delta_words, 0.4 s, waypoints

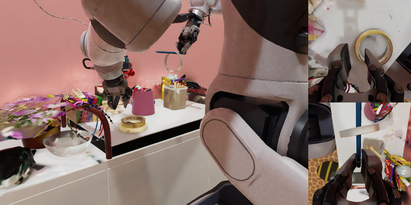R 118 20 998, -36 89 -28, -63 -1 78, 7. L -108 198 775, 12 82 56, 98 0 -20, 25. Camera 279, 0 24 97, 100 -1 0

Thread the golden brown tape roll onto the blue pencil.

R right 1 away 1 tipaway 0 close 7 L down 48 tipaway 0 open 1
